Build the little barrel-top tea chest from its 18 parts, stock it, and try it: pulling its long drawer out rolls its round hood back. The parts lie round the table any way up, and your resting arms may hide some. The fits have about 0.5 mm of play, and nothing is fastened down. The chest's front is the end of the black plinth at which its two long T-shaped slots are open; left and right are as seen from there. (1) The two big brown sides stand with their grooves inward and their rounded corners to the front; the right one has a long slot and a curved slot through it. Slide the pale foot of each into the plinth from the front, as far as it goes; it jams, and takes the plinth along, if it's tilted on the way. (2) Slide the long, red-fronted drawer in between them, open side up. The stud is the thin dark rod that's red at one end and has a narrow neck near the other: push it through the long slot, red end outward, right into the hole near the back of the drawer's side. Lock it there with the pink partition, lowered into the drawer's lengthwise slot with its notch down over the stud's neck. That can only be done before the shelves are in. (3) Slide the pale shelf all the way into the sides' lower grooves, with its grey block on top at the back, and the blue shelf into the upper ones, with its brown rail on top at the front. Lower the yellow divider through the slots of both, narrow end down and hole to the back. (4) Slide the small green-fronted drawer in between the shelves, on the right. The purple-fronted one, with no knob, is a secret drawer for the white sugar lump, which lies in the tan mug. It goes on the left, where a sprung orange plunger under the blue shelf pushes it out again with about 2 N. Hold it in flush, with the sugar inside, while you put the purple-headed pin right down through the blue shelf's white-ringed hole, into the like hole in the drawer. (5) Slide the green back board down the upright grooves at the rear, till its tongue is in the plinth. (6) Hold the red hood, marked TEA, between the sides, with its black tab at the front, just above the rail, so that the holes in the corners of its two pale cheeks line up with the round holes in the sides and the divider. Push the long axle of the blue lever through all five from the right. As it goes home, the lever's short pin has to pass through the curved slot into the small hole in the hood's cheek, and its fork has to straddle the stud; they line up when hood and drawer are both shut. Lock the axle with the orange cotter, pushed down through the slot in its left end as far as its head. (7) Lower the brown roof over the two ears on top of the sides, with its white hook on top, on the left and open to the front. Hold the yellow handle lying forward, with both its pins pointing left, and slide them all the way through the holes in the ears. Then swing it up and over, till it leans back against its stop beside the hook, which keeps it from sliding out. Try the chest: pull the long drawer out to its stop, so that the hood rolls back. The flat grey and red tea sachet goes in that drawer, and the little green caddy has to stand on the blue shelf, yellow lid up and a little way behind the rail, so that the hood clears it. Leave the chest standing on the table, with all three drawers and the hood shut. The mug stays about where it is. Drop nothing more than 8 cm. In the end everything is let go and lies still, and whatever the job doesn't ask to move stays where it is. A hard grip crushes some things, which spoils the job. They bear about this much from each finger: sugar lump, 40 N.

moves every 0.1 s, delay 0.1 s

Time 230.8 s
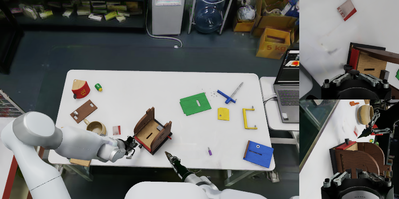C562 R513803335452547574472412538012e628727255 L480815348537587534544452576000e405673313

R530505500492505502540
R539504503492507501540
R536503501492506502521
R536502501491506502509
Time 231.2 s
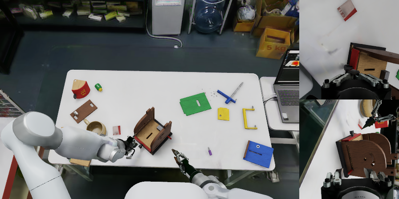C562 R526806334456555571478417551060e632720249 L479815348537587534544452576000e405673313

R538502502491506501500
R537501503492506501500e507479479
R538503503492506501500e505481480
R538505502492507501500
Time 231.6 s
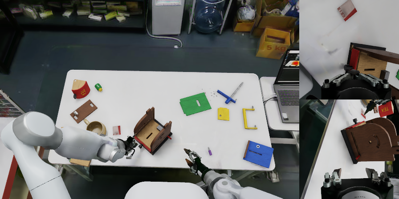C562 R541808334460563567486424563062e635710242 L479815348537587534544452576000e405673313

R539505502492507501500
R538504501491506502500
R540503503491506501500
R540503504492507501500
